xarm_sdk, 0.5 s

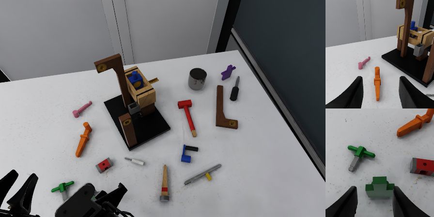R 212 117 101, 60 49 -63, 62 -78 -2, 35. L 249 220 219, 93 -31 -20, -32 -95 0, 40. Camera 81 -54 646, 57 -9 -81, -16 -99 0
right.set_servo_cartesian([212.1, 117.0, 101.0, -178.4, -50.6, 37.0])
right.set_gripper_position(282)
left.set_servo_cartesian([248.9, 220.0, 219.4, -178.8, -78.3, -19.5])
left.set_gripper_position(320)

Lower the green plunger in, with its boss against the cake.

right.set_servo_cartesian([211.9, 113.5, 94.2, -180.0, -50.4, 38.2])
right.set_gripper_position(290)
left.set_servo_cartesian([248.8, 219.8, 219.4, -179.1, -78.4, -19.3])
left.set_gripper_position(314)
